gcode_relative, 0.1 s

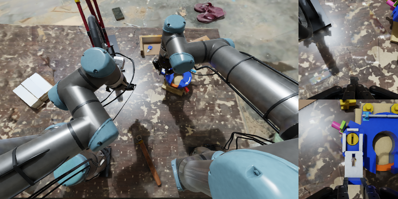R 474 -86 170, 0 0 -100, -43 -90 0, 26. L 354 123 218, 22 -5 -97, -20 -98 0, 0. Camera 82 12 780, 36 -3 -93, -1 -100 2

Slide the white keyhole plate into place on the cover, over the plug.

T1 G91 G1 X0.5 Y-0.1 Z-4.2 A0.0 B0.0 C0.0 S0.3
T2 G91 G1 X0.0 Y0.0 Z0.0 A0.0 B0.0 C0.0 S0.2
